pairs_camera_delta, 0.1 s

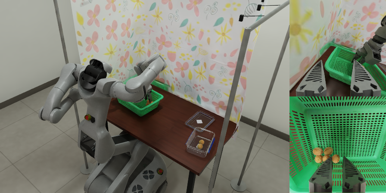R 28 27 2095, 18 71 68, -68 -41 61, 45. L -223 -58 2010, 59 -9 81, 81 3 -58, 119. Camera 1237, 0 -83 -56

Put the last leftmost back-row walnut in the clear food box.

R: position x=-2 y=+3 z=+4 rotation rx=+0.3 ry=+0.1 rz=-0.1 grip=-2 | L: grip=-1
